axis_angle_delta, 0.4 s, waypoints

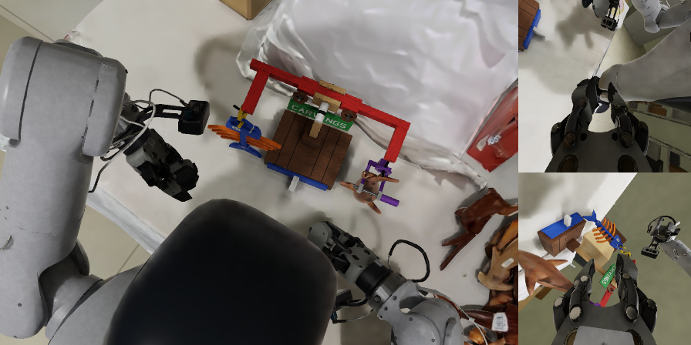R 302 -43 162, 23 93 -29, -60 37 71, 37. L 222 180 246, -15 -82 -56, -67 -34 67, 15. Camera 122 -30 1221, 19 12 -97, 54 -84 0

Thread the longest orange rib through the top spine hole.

done
